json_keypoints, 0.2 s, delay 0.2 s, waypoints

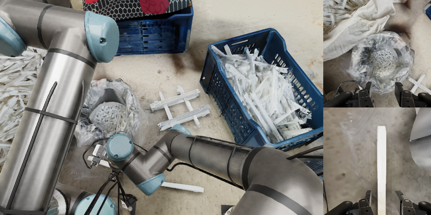R 187 230 35, 5 17 -98, 97 -25 1, 44. L 373 300 413, 0 0 -100, 83 -56 0, 44. Camera -31 46 963, 47 3 -88, 6 -100 0
{"right": {"points": [181.3, 209.7, 153.3, 156.2, 238.0, 35.0, 218.2, 221.8, 35.3]}, "left": {"points": [372.9, 300.5, 532.8, 399.8, 282.1, 412.9, 346.9, 318.0, 412.6]}}

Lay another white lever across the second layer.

{"right": {"points": [180.4, 211.8, 135.8, 174.5, 234.8, 17.6, 197.7, 228.8, 17.7]}, "left": {"points": [372.8, 300.4, 533.4, 399.7, 282.1, 413.6, 346.6, 318.1, 413.3]}}
